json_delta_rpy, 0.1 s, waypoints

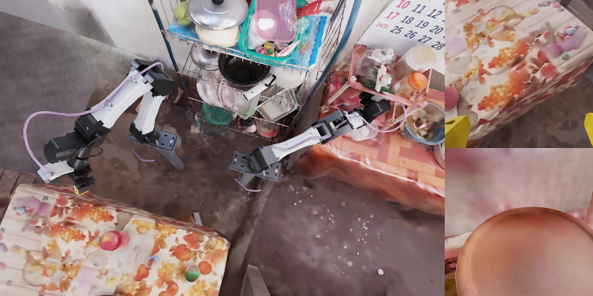R 526 -716 -254, 93 -28 -24, -30 -96 -2, 69. L -260 376 21, -69 37 -62, 48 88 -1, 93. Camera -212 -145 868, 23 7 -97, 27 -96 0

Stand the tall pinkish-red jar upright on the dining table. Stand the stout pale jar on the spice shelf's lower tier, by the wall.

{"right": {"position": {"x": 3.4, "y": -1.2, "z": -0.5}, "rotation": {"roll": -1.5, "pitch": 0.0, "yaw": -0.8}, "grip": 0.29}, "left": {"position": {"x": 1.0, "y": 4.8, "z": -8.1}, "rotation": {"roll": -0.1, "pitch": -1.1, "yaw": -1.4}, "grip": 1.00}}
